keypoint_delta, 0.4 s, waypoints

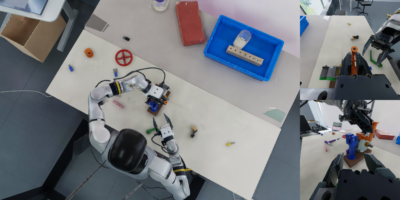R 44 1378 158, -37 15 92, 93 -1 38, 50. L 70 1327 223, 74 48 -47, -52 -2 -85, 9. Camera 1468, 0 98 17, 100 0 0

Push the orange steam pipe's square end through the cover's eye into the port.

R500500500496500498504500502 L490501505506500510497499494
